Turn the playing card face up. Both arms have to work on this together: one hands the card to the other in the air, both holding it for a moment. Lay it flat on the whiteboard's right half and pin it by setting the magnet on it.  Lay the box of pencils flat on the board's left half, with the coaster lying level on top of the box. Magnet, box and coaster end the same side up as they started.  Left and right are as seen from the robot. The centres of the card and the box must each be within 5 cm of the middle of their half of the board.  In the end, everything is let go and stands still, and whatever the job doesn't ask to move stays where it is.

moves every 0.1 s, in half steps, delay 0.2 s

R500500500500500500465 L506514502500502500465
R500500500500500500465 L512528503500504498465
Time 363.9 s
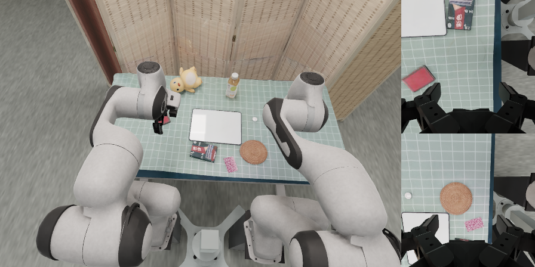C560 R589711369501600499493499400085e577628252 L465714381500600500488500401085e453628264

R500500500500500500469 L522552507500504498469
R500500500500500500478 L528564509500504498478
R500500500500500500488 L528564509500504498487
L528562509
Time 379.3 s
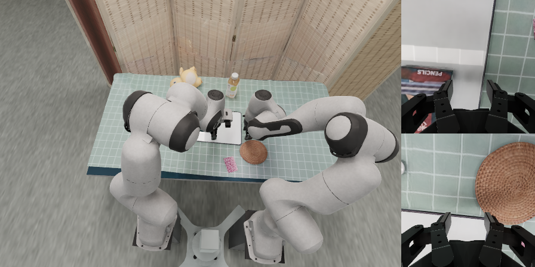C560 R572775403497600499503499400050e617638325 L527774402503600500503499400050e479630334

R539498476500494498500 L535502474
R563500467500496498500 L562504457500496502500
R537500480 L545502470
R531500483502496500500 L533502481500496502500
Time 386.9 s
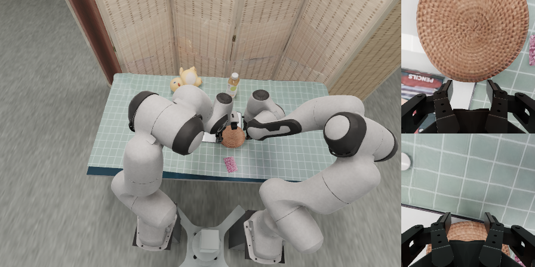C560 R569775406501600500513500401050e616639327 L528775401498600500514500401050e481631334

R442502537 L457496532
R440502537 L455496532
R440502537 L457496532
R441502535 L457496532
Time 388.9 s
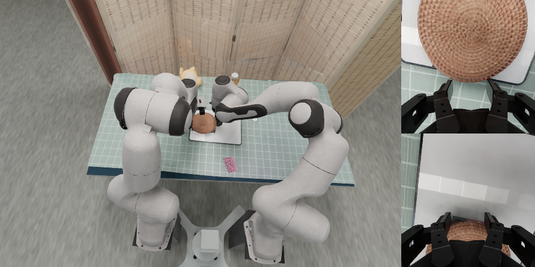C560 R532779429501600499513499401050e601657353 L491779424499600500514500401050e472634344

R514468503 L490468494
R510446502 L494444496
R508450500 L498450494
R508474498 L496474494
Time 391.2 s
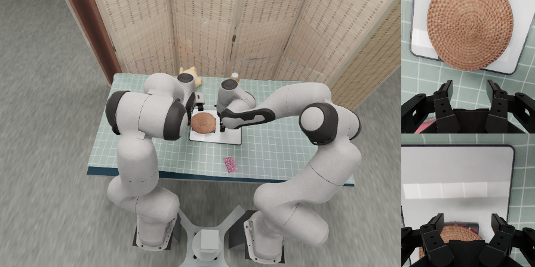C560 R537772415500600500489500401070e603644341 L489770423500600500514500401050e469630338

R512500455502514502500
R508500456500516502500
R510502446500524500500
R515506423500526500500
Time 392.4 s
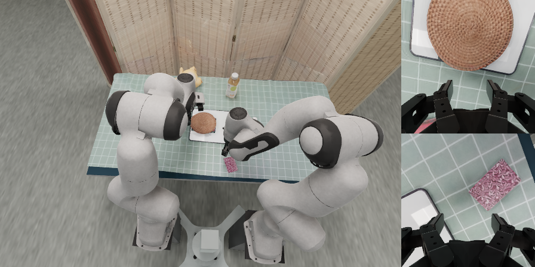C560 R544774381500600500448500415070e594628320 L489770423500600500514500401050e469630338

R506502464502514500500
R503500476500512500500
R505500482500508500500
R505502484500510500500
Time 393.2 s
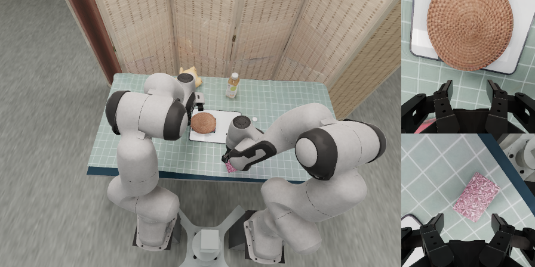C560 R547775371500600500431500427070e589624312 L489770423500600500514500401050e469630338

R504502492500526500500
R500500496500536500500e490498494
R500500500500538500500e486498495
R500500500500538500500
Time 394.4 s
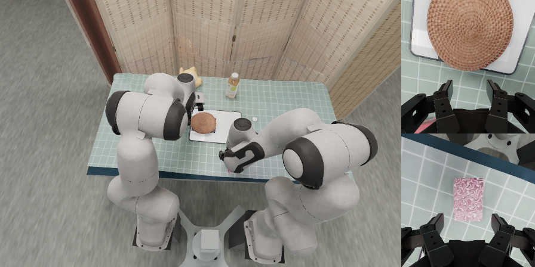C560 R547775369500600500404500474070e581622308 L489770423500600500514500401050e469630338

hold
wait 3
R500510500
R498518500
R498534502e518518555
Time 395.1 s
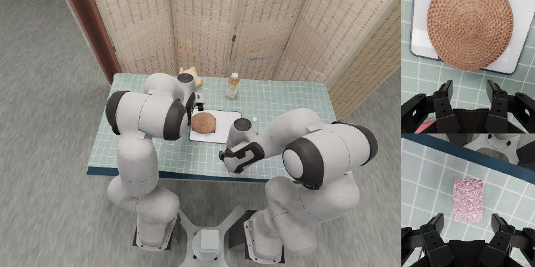C560 R547775368499600500403499474070e581623308 L489770423500600500514500401050e469630338

R498546502e529526575
R506556500e514528579
R506558500e483528571
R504546500e466522552
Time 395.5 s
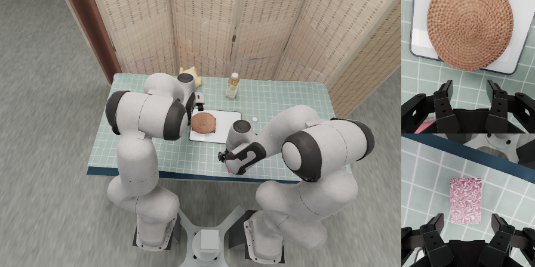C560 R546779368498600500403498474070e581624313 L489770423500600500514500401050e469630338

R504536500e468516537
R506522504502500496460e475510521
R502504506502500498460
R500494506500502500463
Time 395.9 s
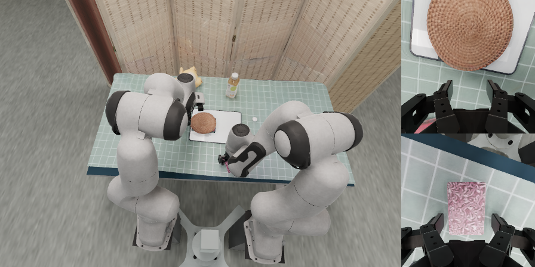C560 R547786368499600499404499474069e579627321 L489770423500600500514500401050e469630338

R504498506500502500473
R500500500500500500479
R500500500500500500480
R500498500500500500480
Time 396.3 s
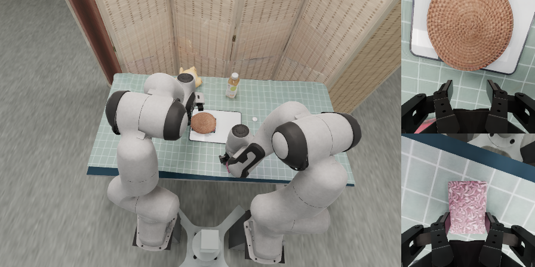C560 R547785368500600500404500474050e578627320 L489770423500600500514500401050e469630338

hold
hold
R498484502
R498470502
R502454500
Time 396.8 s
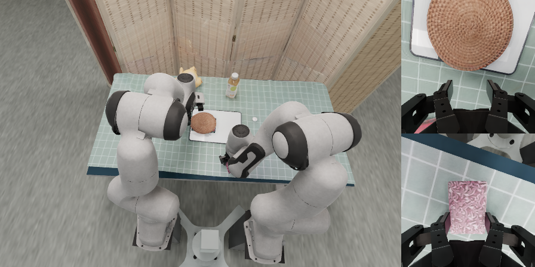C560 R547785367500600500404500474050e578626319 L489770423500600500514500401050e469630338

R502448498
R500468498
R498490498
R498506500
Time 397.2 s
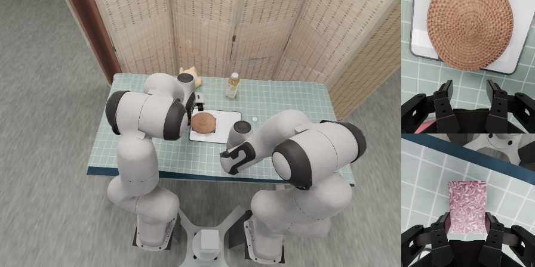C560 R547777368500600501404500474050e574623308 L489770423500600500514500401050e469630338

hold
R500496504
hold
hold
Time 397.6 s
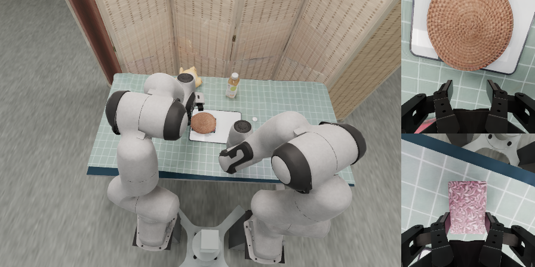C560 R547777368500600500404500474050e573622307 L489770423500600500514500401050e469630338

hold
hold
hold
R494492506506494506490 L506494496500500492523
R491482512511490514490 L512488491501502482523
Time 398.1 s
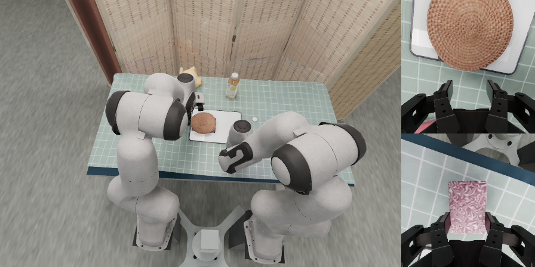C560 R547776368500600500403500474050e573622305 L489770423500600500514500401050e469630338

R483464525517484521490 L521476481501502472519
R477454531521480525490 L527470475503502468511
R472444541523480529490 L537466472502504466500
R472442541523478533490 L537466472502504464500
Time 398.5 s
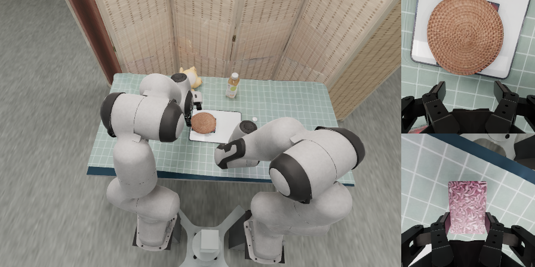C560 R545772371490599508406493465050e571621301 L492766421513599500513499401072e466628335

R472438543524476535490 L533466475500502466500
R468436545526476535490 L531464475502502466500
R472438545525478533490 L533464475502504466500
R476446539523480529490 L531466475502504466500
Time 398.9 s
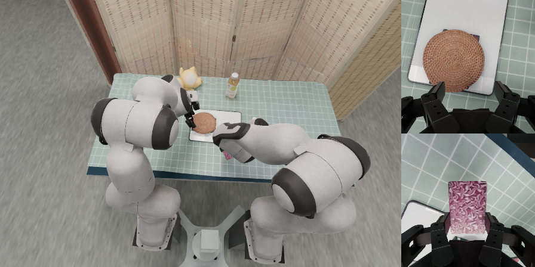C560 R539761379469593520415482450050e571621293 L499759415537593501510497401073e464625328

R481456533521480527490 L527468477502502466500
R479456533521480527490 L527468479502502466500
R483458533521480527490 L527470479503502468500
R485460531521480527490 L525472481503502468500
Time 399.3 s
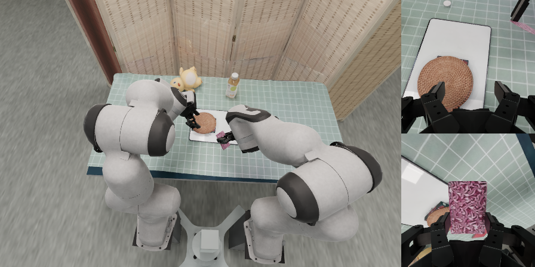C560 R533749387446579528429475434050e573620289 L506751410558581501507496400073e462623322

R487464527521480527490 L519474483502502466500
R489468527519480525490 L513476483502502466500
R489472525519480525490 L505478488503502468500
R489472525521480527490 L506480490503502468500
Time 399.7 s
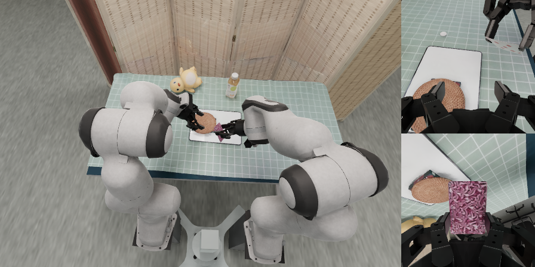C560 R529740392427562529446474420050e576620291 L511745406576565500504496400073e460622320

R491476520521482527490 L506484490503502468500
R493478518519482527490 L504484492502502466500
R495482516519480525490 L508486494502502466500
R497484514519478525490 L508486496503502468500
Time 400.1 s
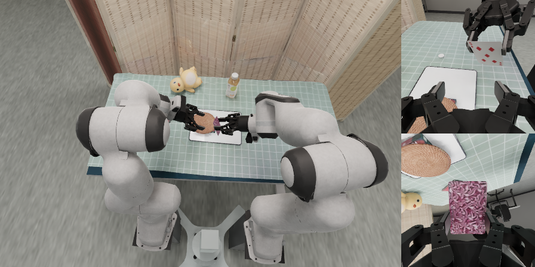C560 R526733397413542526463479410050e579621299 L512741403589546499501496400073e458623324

R499488512519480525490 L512490497503502468500
R496490510519480527490 L512490497503502468500
R498494506519480525490 L512494501503500468500
R502496506519480523490 L512496503503500470500
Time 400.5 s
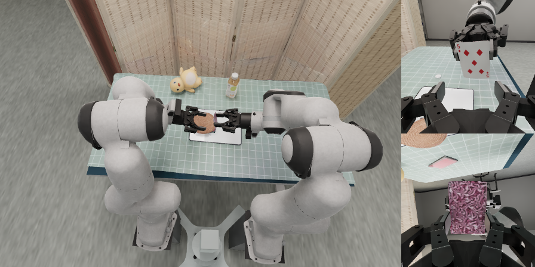C560 R525729399404521517480488403050e582624312 L514737401597523497498497400073e456626331

R504500506513488515490 L510496504503500480500
R504500502506492510490 L510500504501500486500
R502500498506492508490 L512496503501500488500
R502500500506492508490 L510498504502500490500
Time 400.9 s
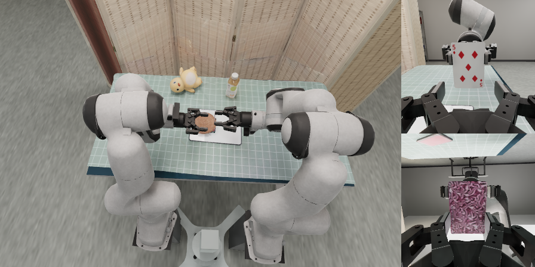C560 R524728400400504508492497400050e586629324 L516736400600505496496499400073e455631341

R506508502 L502504506
R504506500 L498500506
L500500504
hold
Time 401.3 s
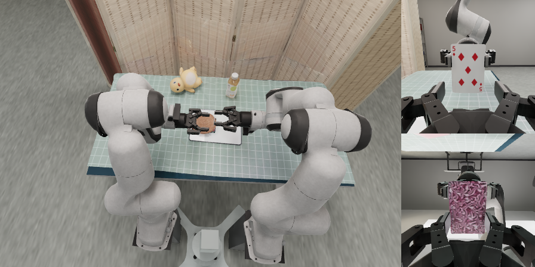C560 R524728400400500504496501400050e587631328 L518736400600500496496499400073e454632343

R502504498
R502504498
hold
hold
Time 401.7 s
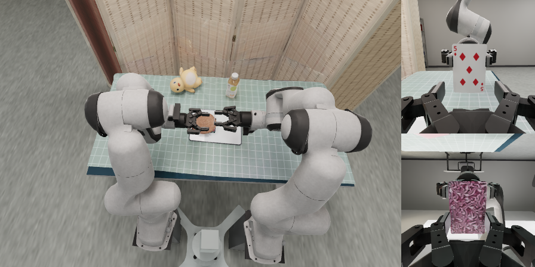C560 R524728400400500504496501400050e587630327 L518736400600500496496500400073e454632343

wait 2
L508498500
L516498499
L514498499
L512498499
L510496498
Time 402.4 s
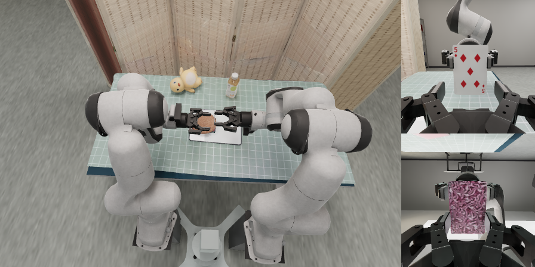C560 R524728400400500504496500400050e587630327 L520736400600500496496500400073e455632343

L514496497
L516496497
L512498499502500500460
L510498498502500500460
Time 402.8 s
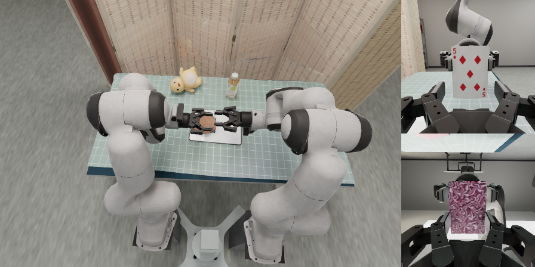C560 R524728400400500504496500400050e587630327 L522736400600500496496500400073e456632343

L504498498500500500461
L502500500500500500470
L500498500500500500479
L500498500500500500480
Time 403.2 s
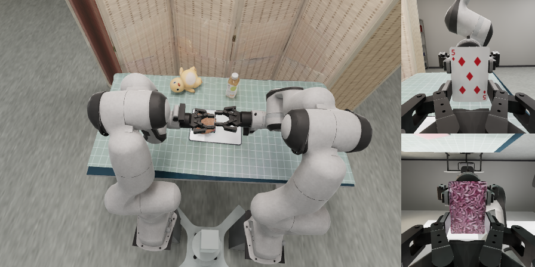C560 R524728400400500504496500400050e587630327 L524735400600499496496501400051e456632343

L500498500500500500480
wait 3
R500500500500500500520
R502500500500500500520
R502500500500500500520
R502500500500500500512
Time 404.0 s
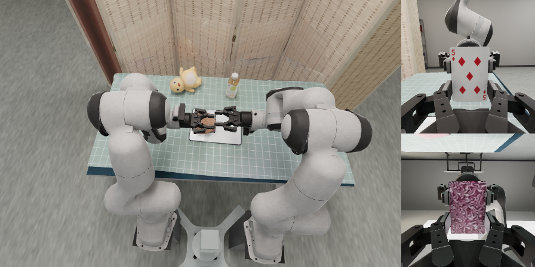C560 R524728400400500504496500400054e587630327 L524735400600500496496501400050e456632343

R506500500
R508500500
R536502502500500494500 L502502500500500504490
R560506503500500490500 L502504502500500506490
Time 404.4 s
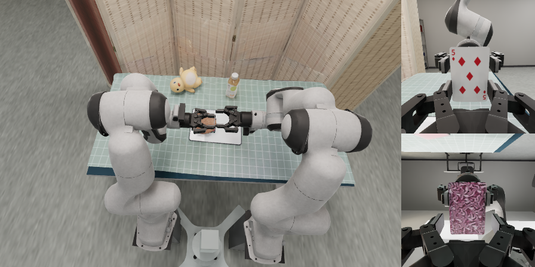C560 R525728400400500504496500400070e588630327 L524735400600500496496501400050e456632343

R575514517499500478500 L506512506501500518490
R565522523499500470500 L510520510501500528490
R537520522499500474500 L510516508501502526490
R535520520499500478500 L514518509501502524490
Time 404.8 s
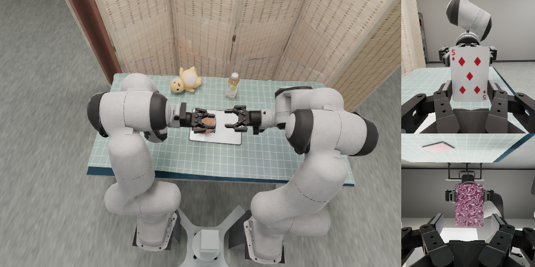C560 R537731402401512504496500400070e590630326 L524737401600508497497501400050e457631341

R549532524499500476500 L513532515501500526490
R559532531499500474500 L519534519501500528490
R555528532497498474500 L523530517501502526490
R555532530497500472500 L519534519501502526490
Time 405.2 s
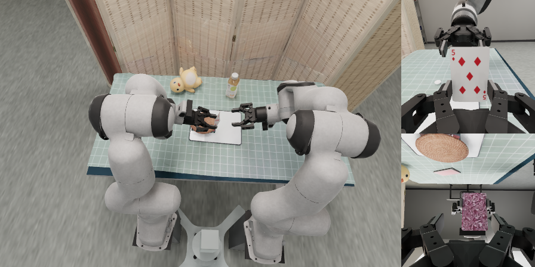C560 R547736407405530505495501400070e590629324 L527742404596527496496501400050e460628336

R555530532499500474500 L517536521501502526490
R555528528499500476500 L521536521501502528490
R557532529499500474500 L519536521501500528490
R555532532499500472500 L519534521501500526490
